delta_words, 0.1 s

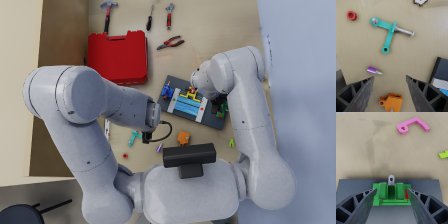R 270 986 329, 49 85 -20, -35 -2 -94, 41. L -72 903 201, -1 100 0, 9 0 100, 44. Camera 1057, 0 95 30, 100 0 0

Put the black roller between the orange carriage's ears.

R up 10 near 1 tipaway 0 open 1 L right 0 open 2
